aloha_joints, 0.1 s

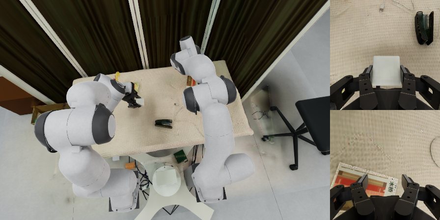R joints 10 51 -12 -77 -9 105 45, 640 -293 52, -35 -32 -88, -92 -3 38, 62. L joints -3 13 0 -136 -50 136 86, 481 134 98, -3 -53 -85, -100 5 0, 45. Camera -22 -8 1104, 39 -2 -92, -9 -100 -1
[-0.056, 0.220, -0.007, -2.371, -0.878, 2.382, 1.494, 0.53, 0.181, 0.887, -0.201, -1.352, -0.164, 1.838, 0.791, 0.73]

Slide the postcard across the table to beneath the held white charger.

[-0.058, 0.221, -0.005, -2.371, -0.878, 2.381, 1.494, 0.06, 0.181, 0.900, -0.203, -1.333, -0.167, 1.825, 0.787, 0.73]
